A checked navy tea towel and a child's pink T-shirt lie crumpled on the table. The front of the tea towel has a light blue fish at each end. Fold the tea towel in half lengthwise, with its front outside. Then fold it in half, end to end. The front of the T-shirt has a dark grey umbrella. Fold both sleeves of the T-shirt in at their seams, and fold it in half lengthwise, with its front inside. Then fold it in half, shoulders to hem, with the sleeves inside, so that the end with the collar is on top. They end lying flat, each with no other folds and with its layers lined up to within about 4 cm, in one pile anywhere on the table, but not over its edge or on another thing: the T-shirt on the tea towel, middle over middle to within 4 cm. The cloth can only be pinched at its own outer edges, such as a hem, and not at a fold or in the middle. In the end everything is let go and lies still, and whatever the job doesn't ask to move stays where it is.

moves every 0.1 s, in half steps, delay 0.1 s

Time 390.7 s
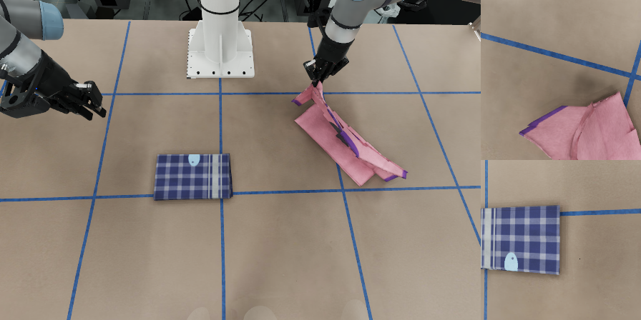C565 R420645345530595501405530496037 L569657388501600500596499527014

L621412470500588500490
L657420468500608500490
L681426467500622500490
L694428465500628500490
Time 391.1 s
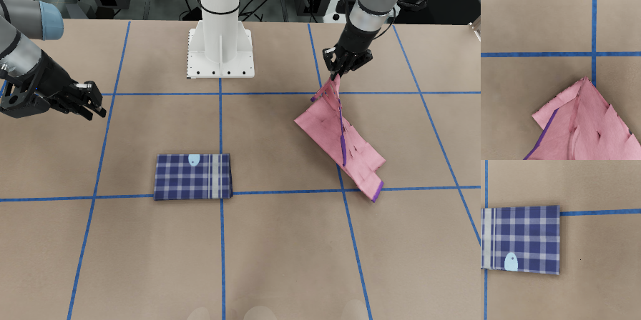C565 R420645345530595501405530496037 L581646385501600500600499495014

L700430466499632502490
L704430467499636502490
L708426469499640502490
L713424472497644501490
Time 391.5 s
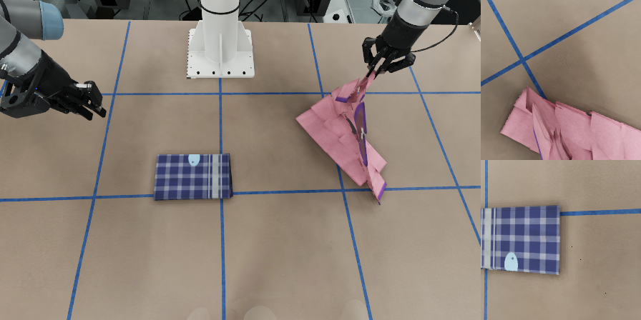C565 R420645345530595501405530496037 L603638381501600500585499447014

L719418482495650497490
L726412494492656493490
L731402508489662491490
L737396521487670487490
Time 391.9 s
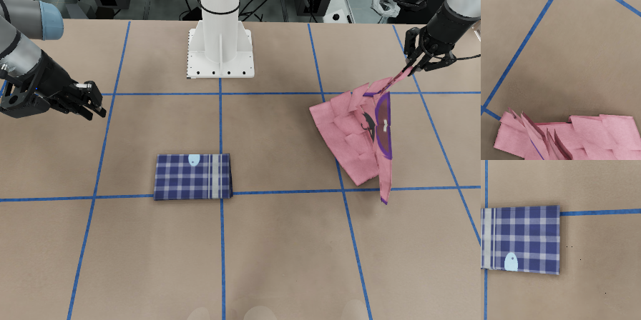C565 R420645345530595501405530496037 L624631378500600498549498413014

L743388530484676484490
L748382538484684481490
L754376543482690475490
L761370548482696473490
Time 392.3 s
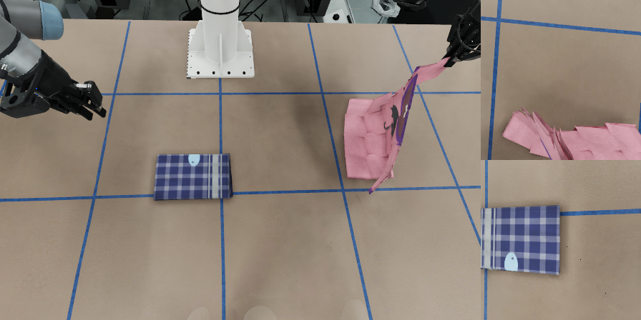C565 R420645345530595501405530496037 L644622379502600493503493400014

L771366551483702466490
L779362556483708462490
L777348555483702459490
L775332556482696456490
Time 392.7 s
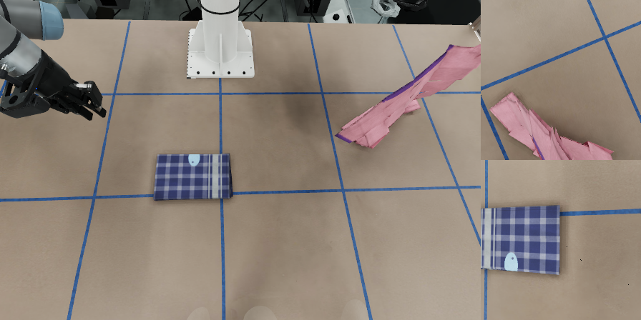C565 R420645345530595501405530496037 L662613381504599487456490411014

L755302549479670457490
L735272544476648458490
L712242536474622461490
L689216532472598465490
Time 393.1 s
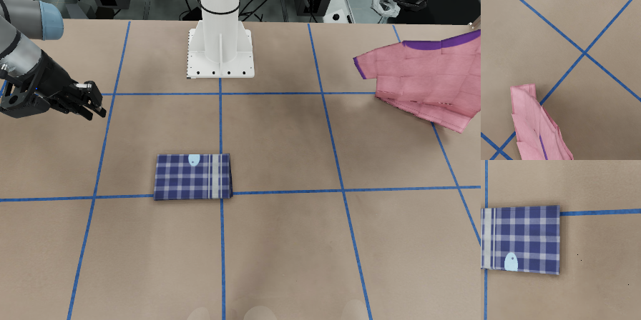C565 R420645345530595501405530496037 L681601383506598481422493438014

L664204526470574468490
L640202524469554474490
L606242522475536480490
L573300518479520488490
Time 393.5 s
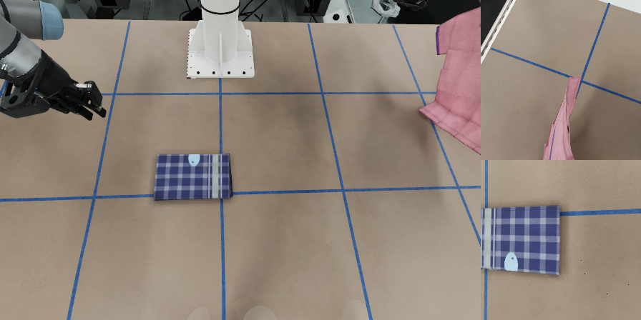C565 R420645345530595501405530496037 L699573384509594468406498466014

L541372513488510493490
L521424508493504496490
L510460503
L504480500
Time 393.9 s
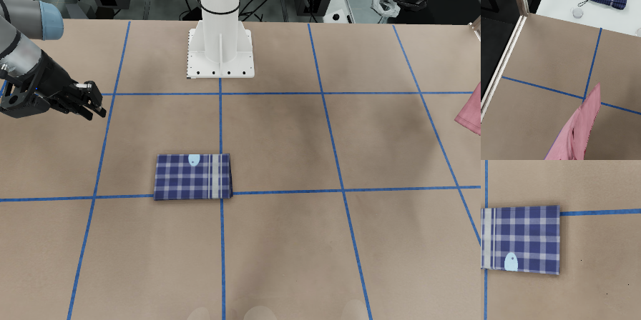C565 R420645345530595501405530496037 L706554386511592462404500472013

L503490499
L502494501
hold
hold
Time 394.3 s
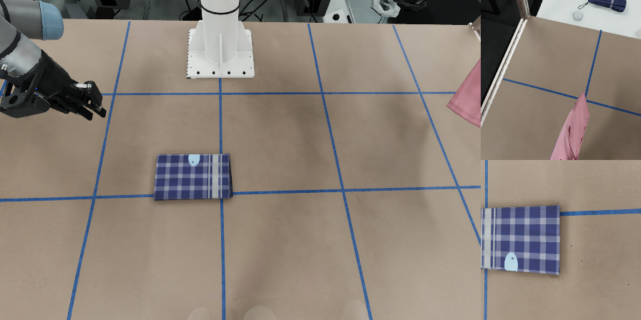C565 R420645345530595501405530496037 L706552386511592461404500472013

hold
hold
hold
hold
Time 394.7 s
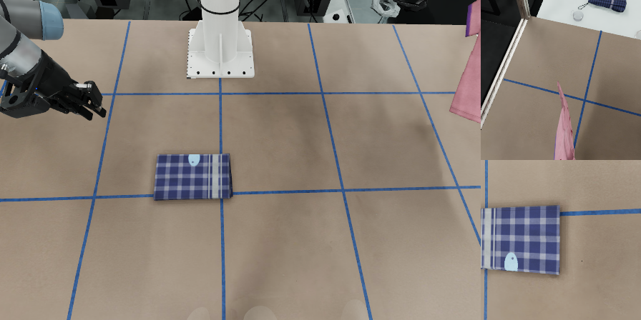C565 R420645345530595501405530496037 L706552386511592461404500472013

hold
hold
hold
hold
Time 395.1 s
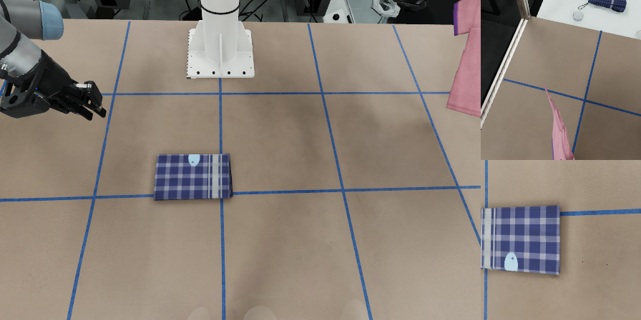C565 R420645345530595501405530496037 L706552386511592461404500472013

hold
hold
hold
hold
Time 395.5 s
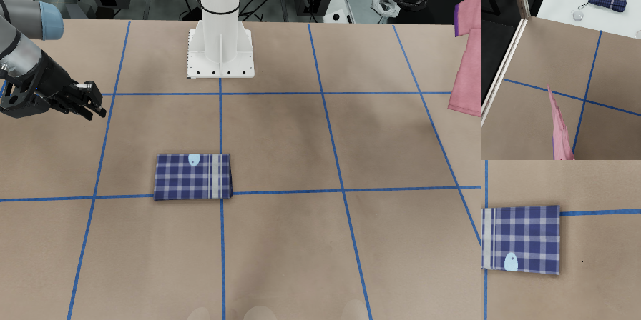C565 R420645345530595501405530496037 L706552386511592461404500472013

hold
hold
hold
hold
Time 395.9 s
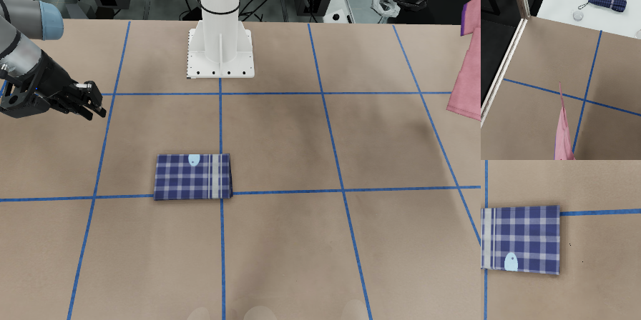C565 R420645345530595501405530496037 L706552386511592461404500472013

hold
hold
hold
hold
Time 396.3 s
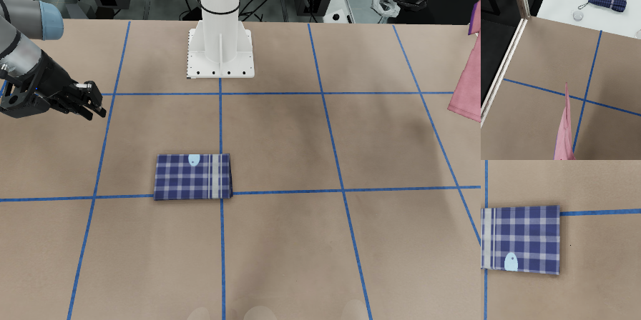C565 R420645345530595501405530496037 L706552386511592461404500472013

hold
hold
hold
hold
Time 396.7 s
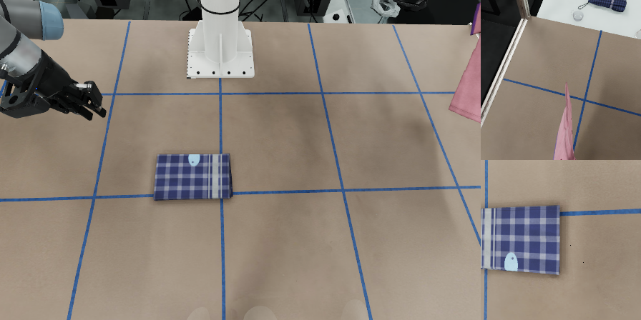C565 R420645345530595501405530496037 L706552386511592461404500472013

hold
hold
hold
hold
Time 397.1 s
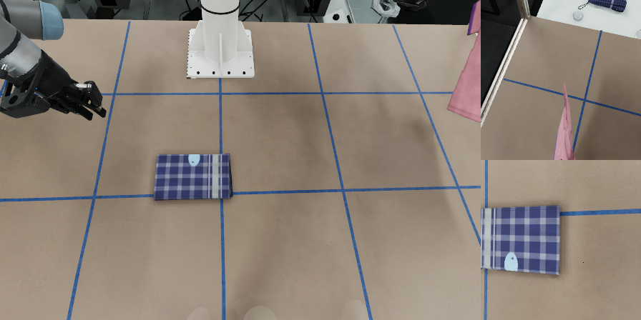C565 R420645345530595501405530496037 L706552386511592461404500472013

hold
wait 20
L492506498
L483514494
L461530488499500497490
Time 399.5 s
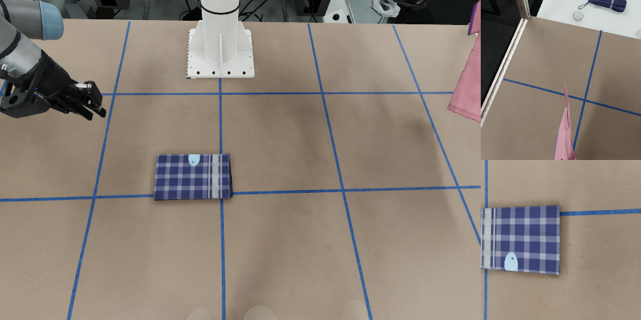C565 R420645345530595501405530496037 L706552386511592461404500472012

L440548483500500496490
L422562479501500494490
L409572476502500492490
L395580472502498492490
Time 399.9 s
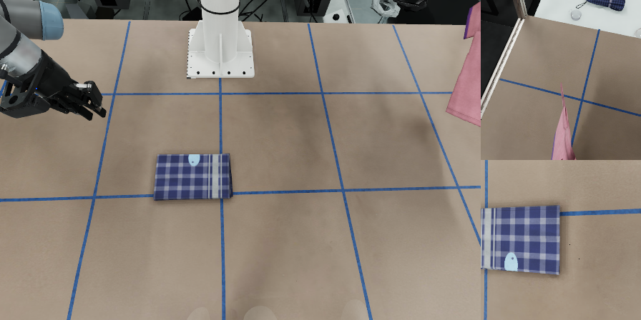C565 R420645345530595501405530496037 L700557384513591461404501472012

L385584470502498492490
L367590464501498491490
L353596461502498489490
L339600457502498489490
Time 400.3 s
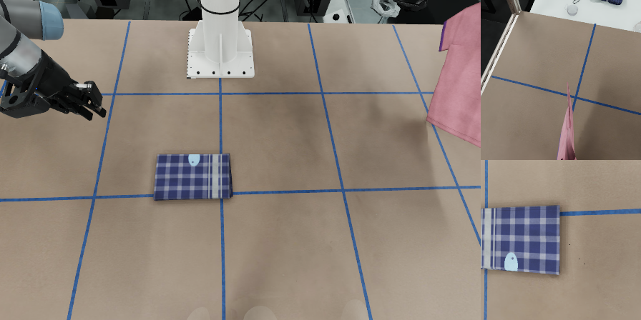C565 R420645345530595501405530496037 L687567380516591462404505471012

L329602455502498489490
L321604453502498489490
L318606453502498489490
L318608453503498488490
